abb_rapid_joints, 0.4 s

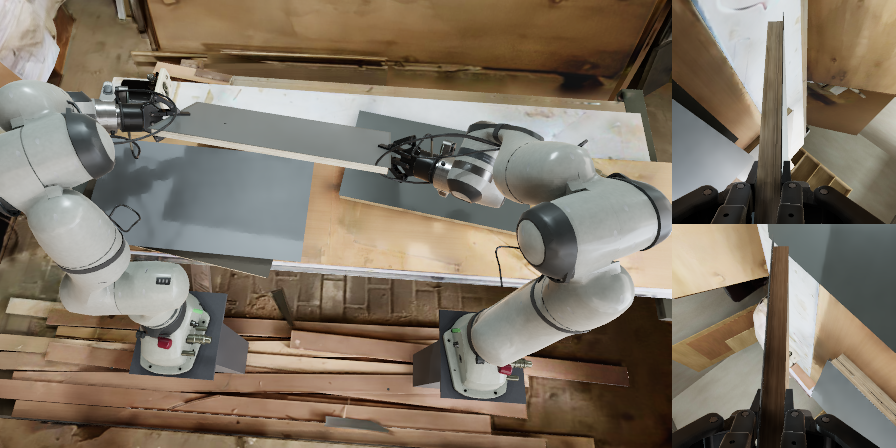R joints 37 0 -18 -152 127 127 -31, 465 -123 199, 47 82 -32, -65 8 -76, 20. L joints 7 12 22 -132 -73 101 16, 520 439 208, 35 -85 -40, 65 -9 75, 20. Camera -193 -21 1274, 37 1 -93, 7 -100 2
T_ROB_R: MoveAbsJ [37.2,-0.2,-18.5,-151.8,127.4,127.3,-30.8], vmax, fine, tool0;
T_ROB_R: g_MoveTo 19.5;
T_ROB_L: MoveAbsJ [6.6,11.6,22.1,-131.5,-72.6,101.4,16.3], vmax, fine, tool0;
T_ROB_L: g_MoveTo 19.6;

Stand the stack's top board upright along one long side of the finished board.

T_ROB_R: MoveAbsJ [34.1,-5.3,-20.5,-151.1,117.0,136.7,-18.0], vmax, fine, tool0;
T_ROB_R: g_MoveTo 0.1;
T_ROB_L: MoveAbsJ [1.3,8.5,18.0,-131.7,-74.4,108.6,5.7], vmax, fine, tool0;
T_ROB_L: g_MoveTo 0.0;
